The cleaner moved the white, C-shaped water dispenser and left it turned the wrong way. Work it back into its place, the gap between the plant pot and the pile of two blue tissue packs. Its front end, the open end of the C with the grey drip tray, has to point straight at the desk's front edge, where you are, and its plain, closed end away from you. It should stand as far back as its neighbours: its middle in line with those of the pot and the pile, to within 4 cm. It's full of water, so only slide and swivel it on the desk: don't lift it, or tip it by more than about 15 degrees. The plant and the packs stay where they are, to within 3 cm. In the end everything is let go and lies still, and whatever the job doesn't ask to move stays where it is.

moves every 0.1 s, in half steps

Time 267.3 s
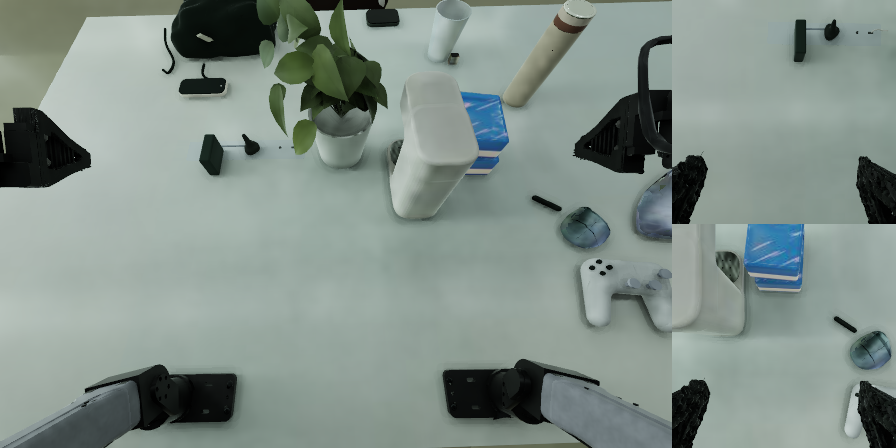C567 R581566299498588547600502501094 L420564295499587549600501501094

R500512502502496502500 L516510500504506500500
R498522504504492504500 L530522501506514499500
R497536508511484505500 L553536502512522499500
R495532513519478506500 L569532506520528498500
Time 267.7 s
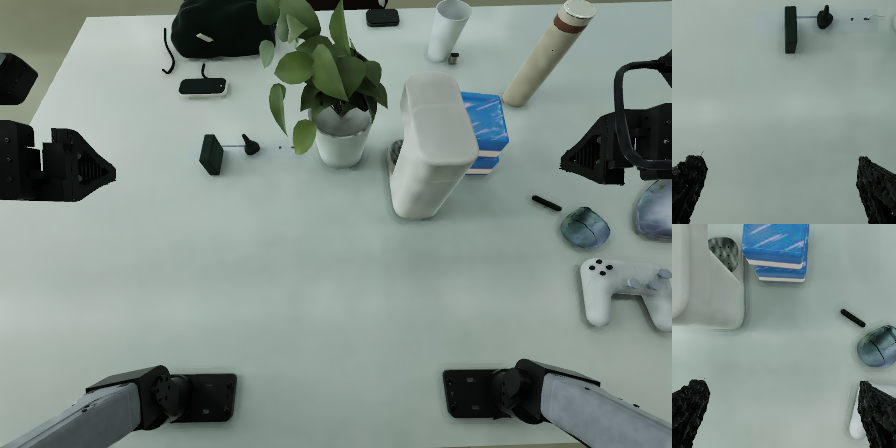C567 R582574298495590543600505502094 L424571295502588547600500495094

R494520517525476505500 L572524510526530497500
R491514523527474505488 L572522518528530497491
R489516527529472505488 L573524524530530495491
R489522527527472505493 L577528526528530495494
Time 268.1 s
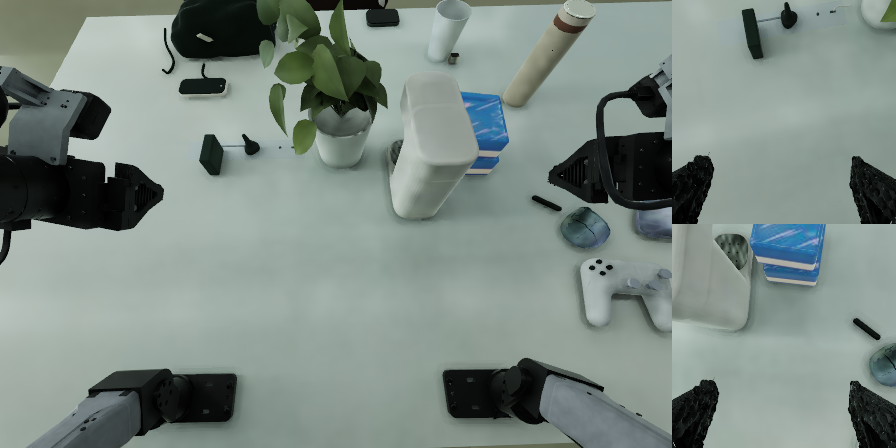C567 R582581299487587547599509511083 L435579295510585552598501479086

R489522527527472505488 L578528528529528493490
R489518531529472505488 L578524530529528493490
R489516531531472507493 L578522530529526493495
R487516532531472507487 L578520534529526491490
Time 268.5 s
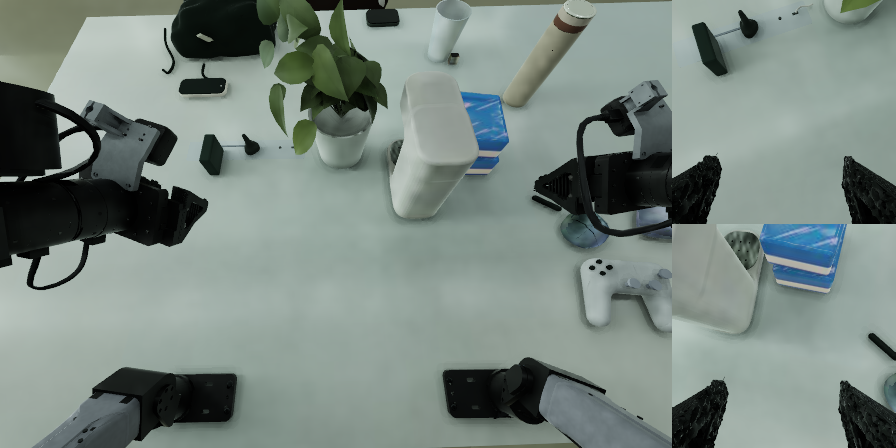C567 R581590302479584550597512521068 L447589296520581555593502464075

R485516532531472507488 L578522534529526491490
R485516532529472505493 L576520534529524491494
R485518532529472505487 L578518535529526489490
R486520534529472505488 L581516537531526488491
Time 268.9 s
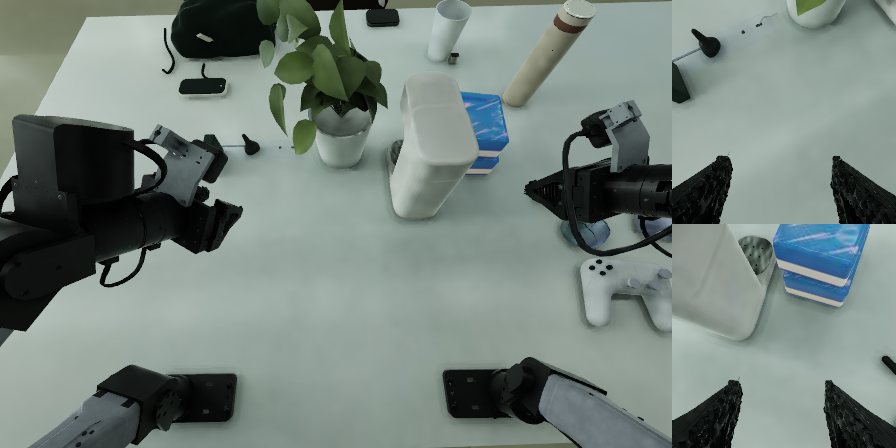C567 R580595304472580554594513530054 L456596298528577557588503453063

R486526534527472507494 L581518539529526489495
R486528534525472507488 L585526539527528491490
R486530534523472509488 L585528541527530491490
R484528534525472509493 L585526541527532491494
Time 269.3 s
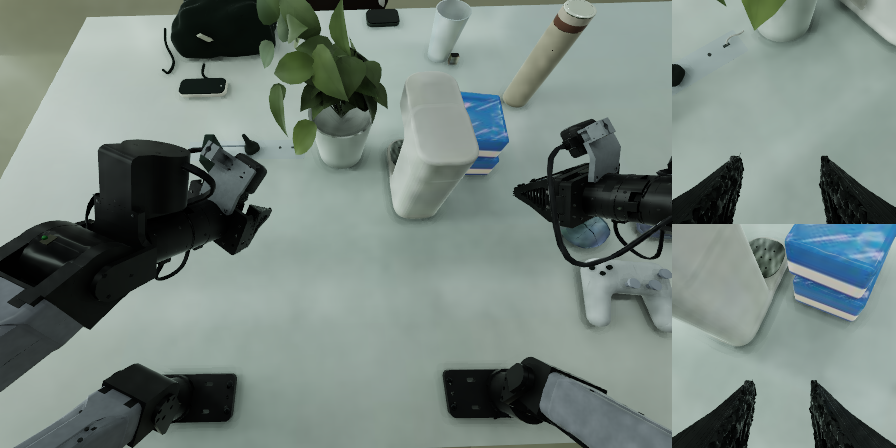C567 R578603308462574555590514542037 L468606302538572559581506441050

R484528534525472509487 L587522541529534491490
R481528532525472509487 L591518542529536489491
R481524532525472507493 L589516538529534489495
R479526530525472509488 L589516540529536489500
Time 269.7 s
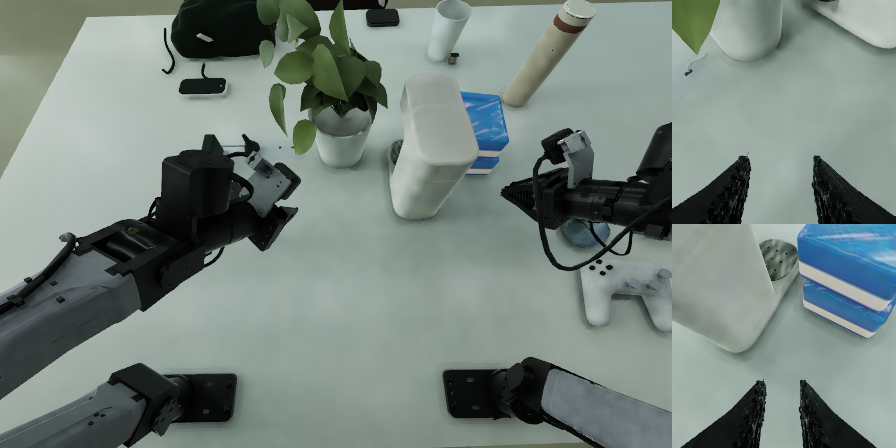C567 R577610311453569555584515552022 L480614307547567557571509430041

R477526531525472509488 L591516538531538488500
R477524529523474509493 L584512535529536489500
R475524529523472509487 L586512533529538489500
R471524529525470511488 L588510534531540488500
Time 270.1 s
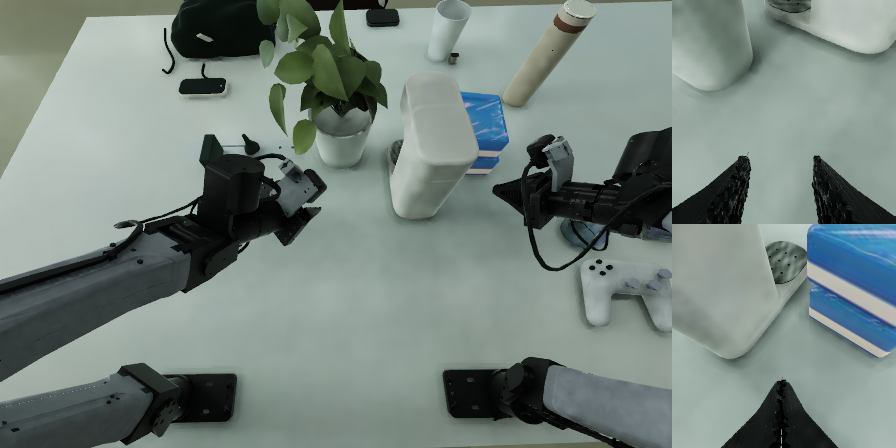C567 R575616314447565555579514560002 L489620311556563555562513422041

R473520525523474511500 L580504531529538489500
R468522524523472511500 L585494537531540487500
R462522524526468513500 L594482546536544484500
R464516520521472512500 L581474541532538484500
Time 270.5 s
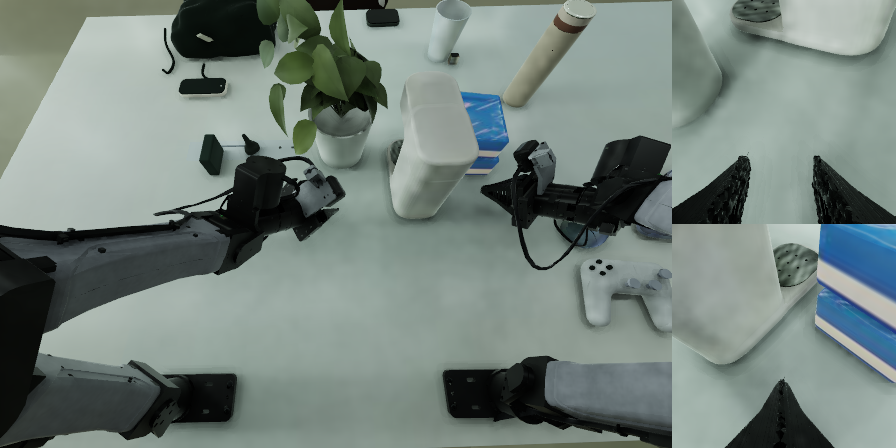C567 R573623318438559552571513569000 L499628316566557548547518414041

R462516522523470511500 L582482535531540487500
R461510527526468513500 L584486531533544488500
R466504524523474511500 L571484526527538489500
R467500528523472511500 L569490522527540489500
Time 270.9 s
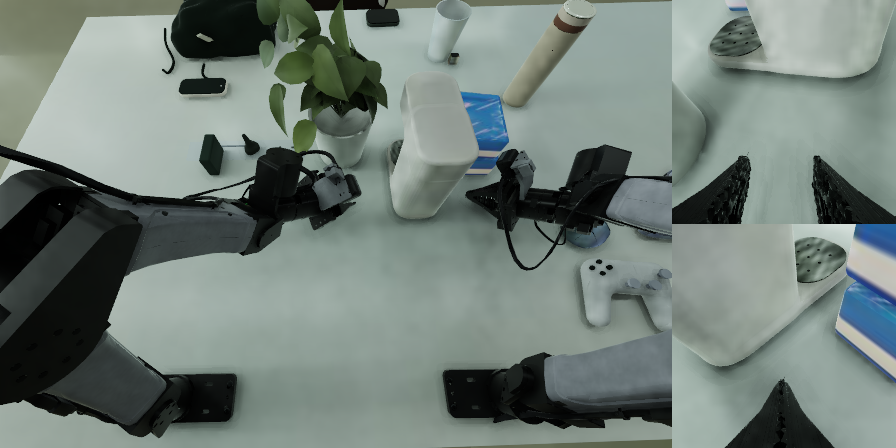C567 R569629320430554548563513577000 L508631321575551542533525409041

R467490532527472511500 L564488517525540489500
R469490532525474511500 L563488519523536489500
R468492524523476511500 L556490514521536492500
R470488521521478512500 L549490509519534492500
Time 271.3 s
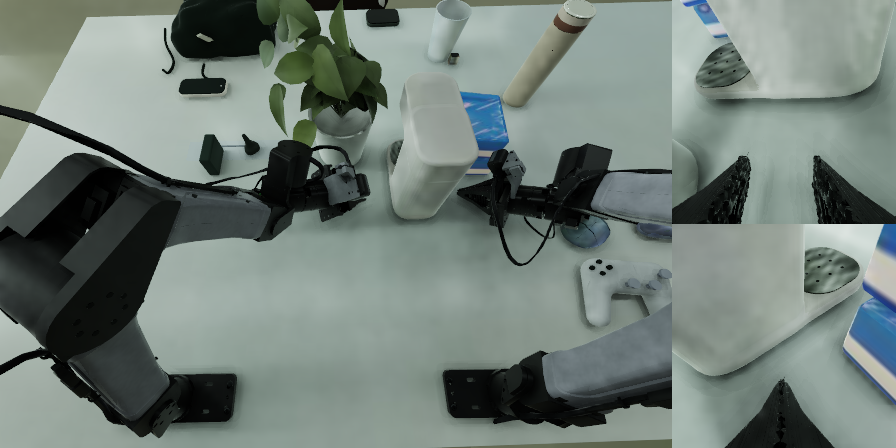C567 R566632322425549544555509583000 L515631324581546535521532408041

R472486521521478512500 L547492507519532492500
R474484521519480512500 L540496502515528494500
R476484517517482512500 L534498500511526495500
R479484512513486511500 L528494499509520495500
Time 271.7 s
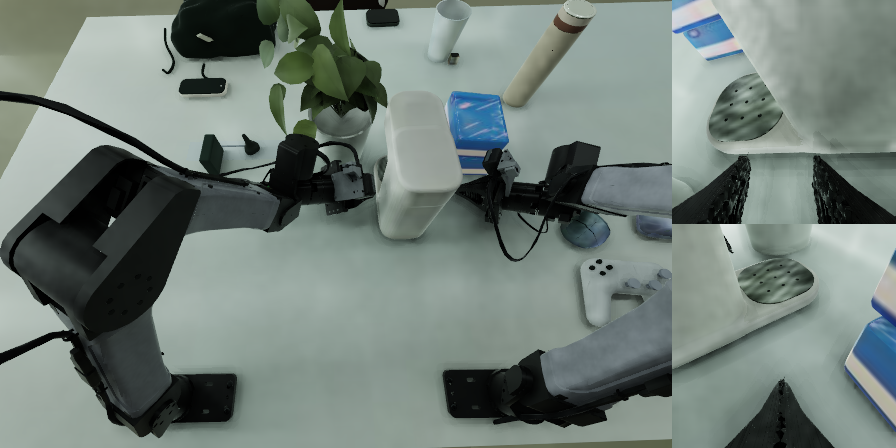C567 R564632325421545542549505587000 L519631326585543530513538408041

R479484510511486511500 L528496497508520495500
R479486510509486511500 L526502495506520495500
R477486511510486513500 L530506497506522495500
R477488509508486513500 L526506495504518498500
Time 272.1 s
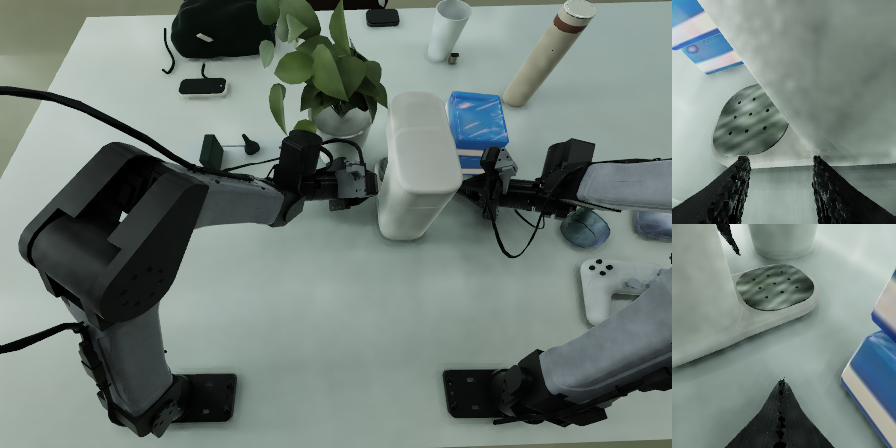C567 R562632326420543541546502589000 L521631327587541527508542409041

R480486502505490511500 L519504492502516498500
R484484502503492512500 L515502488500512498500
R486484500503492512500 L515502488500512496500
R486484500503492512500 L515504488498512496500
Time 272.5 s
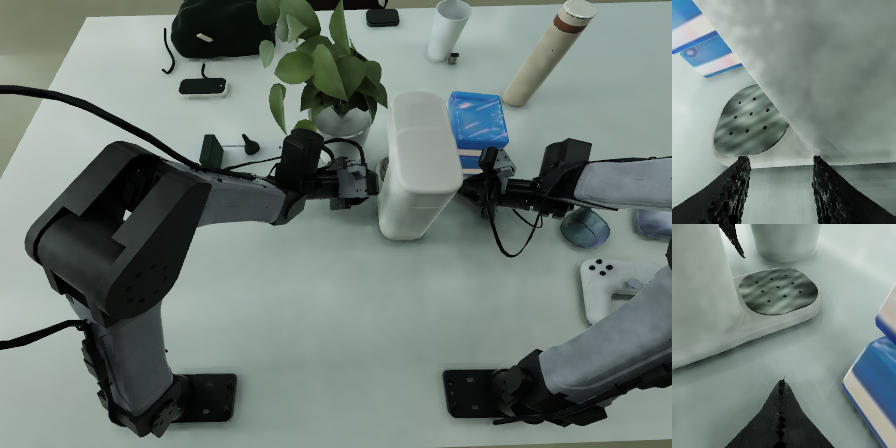C567 R562633327419542540545500590000 L522631327588541526507543410041

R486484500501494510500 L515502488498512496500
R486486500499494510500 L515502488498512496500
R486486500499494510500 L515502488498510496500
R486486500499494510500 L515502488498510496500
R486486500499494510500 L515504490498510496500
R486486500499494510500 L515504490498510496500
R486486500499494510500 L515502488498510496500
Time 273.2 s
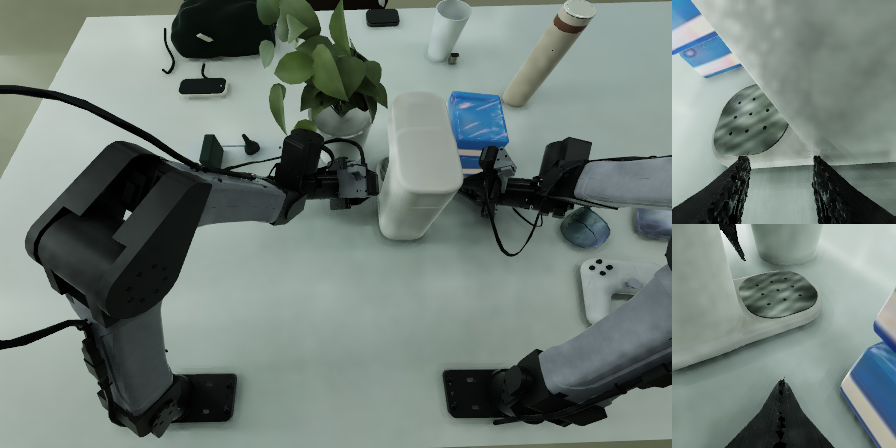C567 R562632327418542540544499590000 L522631327588541526506543410041

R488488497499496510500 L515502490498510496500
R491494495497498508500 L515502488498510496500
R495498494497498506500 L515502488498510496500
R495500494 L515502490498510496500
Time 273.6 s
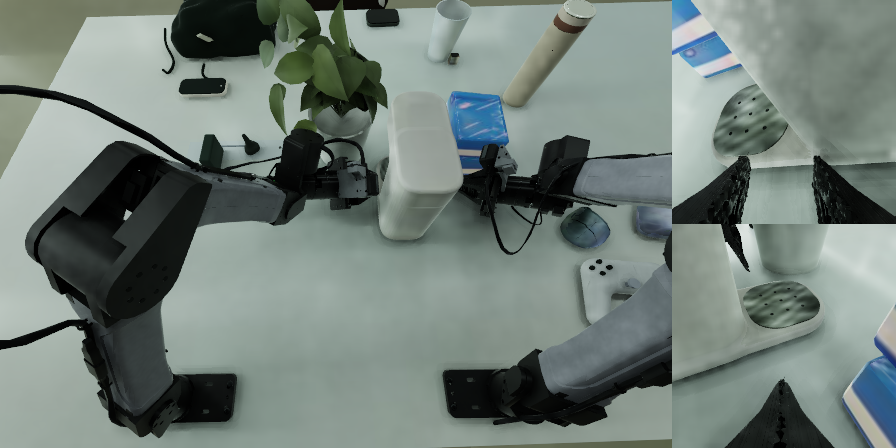C567 R560631327416539539542501591000 L522631327588541526506543410041

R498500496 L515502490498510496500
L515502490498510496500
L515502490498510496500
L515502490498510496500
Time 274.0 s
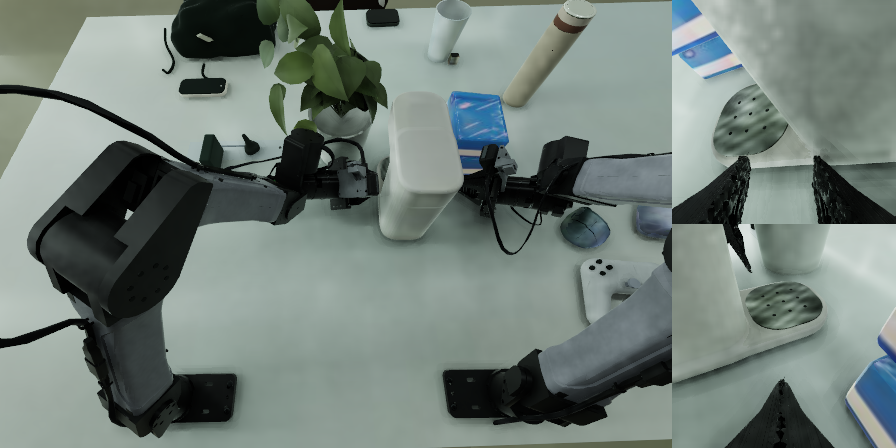C567 R560631327416538538542501591000 L522631327588540525506543410041

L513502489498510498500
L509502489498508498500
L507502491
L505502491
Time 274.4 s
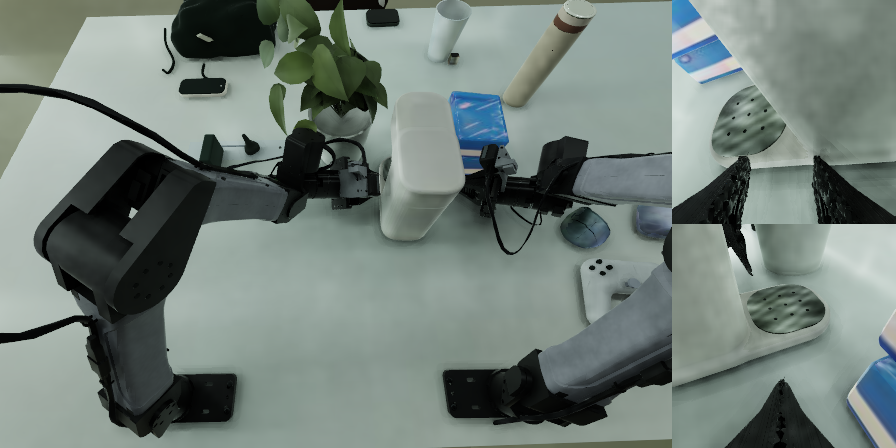C567 R560631327416538538542502591000 L523631327589539523504543410041

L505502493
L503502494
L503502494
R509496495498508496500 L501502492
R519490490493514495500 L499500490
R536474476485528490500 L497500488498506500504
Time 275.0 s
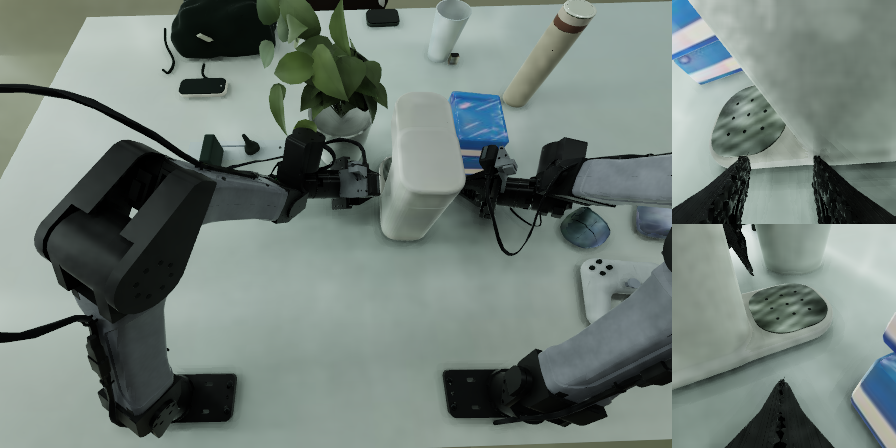C567 R560631325416538538543506590000 L523631327589539522504543410041

R551456466482538484500 L494498487500510500500
R566436464481548478500 L492496485500512502508
R569430466479550476500 L490494487500512502506
R551460472478540480500 L491492491500508502500
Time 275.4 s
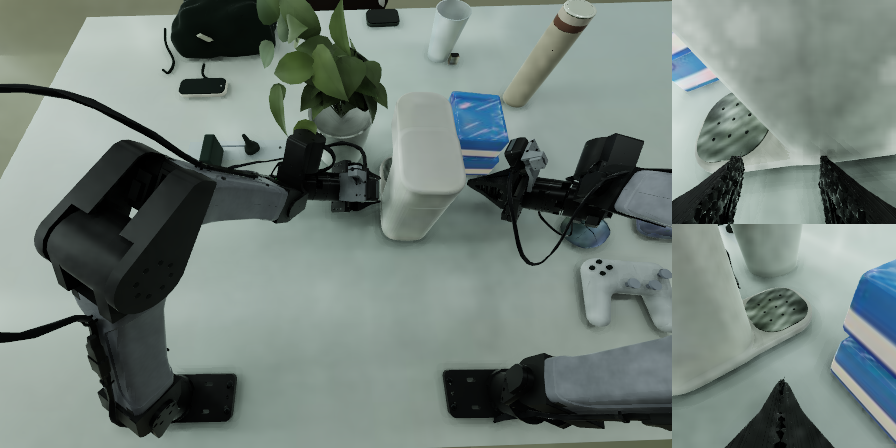C567 R567621322425545549557506582000 L523632324590540517498542409049

R544466465472540485516 L493488495502506502512
R541470455466542486516 L492486497502506502512
R539470455470540487512 L492484501502506502507
R539454453472542485516 L492482501502506502512
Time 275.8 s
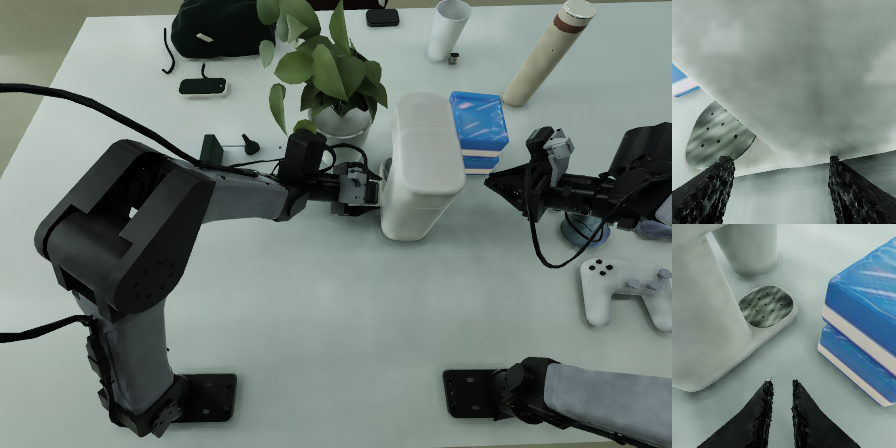C567 R572611317437554556570509571019 L524632322591540512493542409063

R539452451470544485516 L492482499504506502512
R539456455472542485509 L492484499502504502506
R540440461474542483517 L492484499502504502512
R542430463476544483516 L492480499504506502511
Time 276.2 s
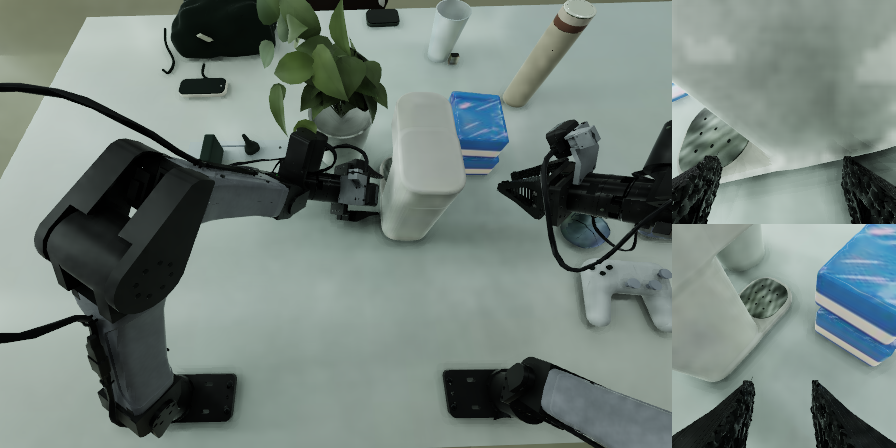C567 R574605312446563557579513560038 L524632321591541509490542410076

R540434465478542482509 L494478499504506500507
R536428462478544482516 L494478497504506500512
R534428460476546481516 L494478497504506502512
R532434462476544483509 L494478497504504502506
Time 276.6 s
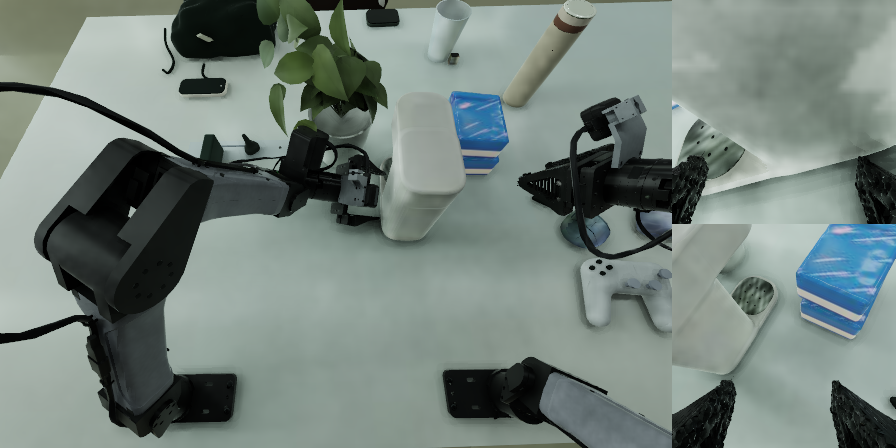C567 R578592308461572557589514543062 L524631320591541505486543411093

R528428463478546480517 L495482492502506502500
R526426459476548481516 L495480491502506502500
R524432463480544482509 L495480492502506502500
R526436465482544482516 L495480492
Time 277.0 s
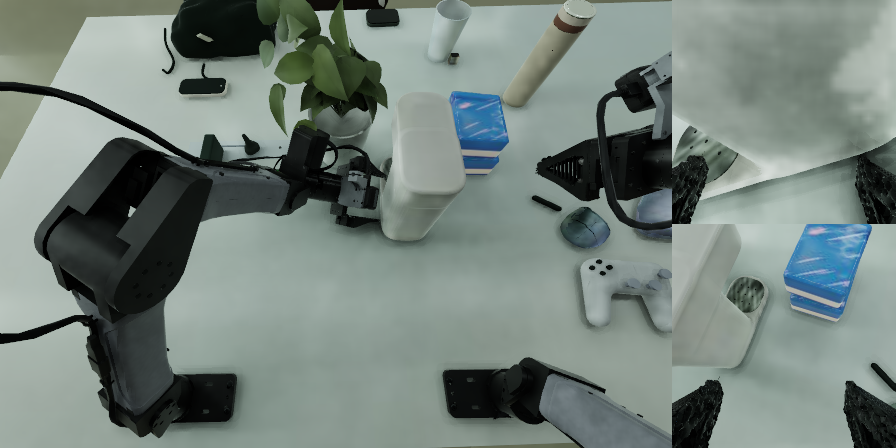C567 R578580304473579555595512529081 L524631319591541502483543411093

R526448465482542482516 L495480494502504502500
R527454469484538482509 L497478494
R528462477486536483500 L497478494502504502500
R530474483486532485500 L497478494
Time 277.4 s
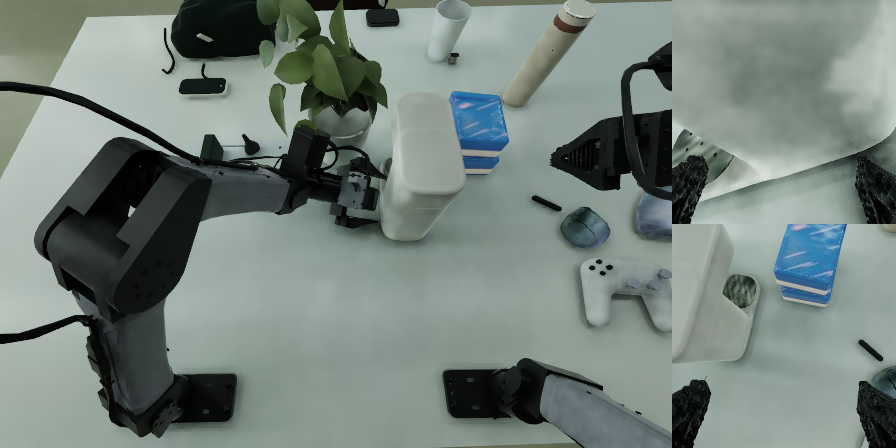C567 R578572301482583552598509518093 L524631318591541500481542411093

R529486487490528487500 L497478494
R527486489494524487500 L498478496
R527482491496522486500 L500478496504502500500
R526474495498522486500 L499478494
